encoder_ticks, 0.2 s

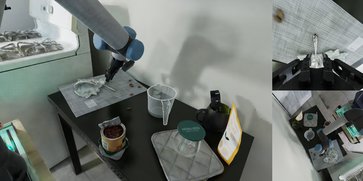R joints -180 -62 103 -122 -68 68, 560 225 83, -14 38 -91, -94 -34 0, 28. Camera 100 -421 503, 61 58 -54, 71 -71 5
-2,1343,3221,655,1277,2821,28

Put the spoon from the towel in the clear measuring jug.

2,1348,3215,652,1282,2834,28
